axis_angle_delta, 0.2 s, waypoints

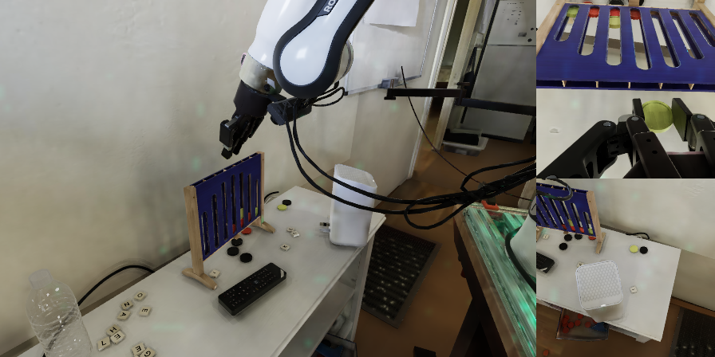R 637 -3 290, 45 -5 -89, 14 99 2, 31. Camera 336 571 515, 31 -85 -42, -94 -35 0

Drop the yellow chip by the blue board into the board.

position: -0.1 -0.5 -1.6; rotation: -0.28 -0.66 -0.70 4.2; gripper: 0.0
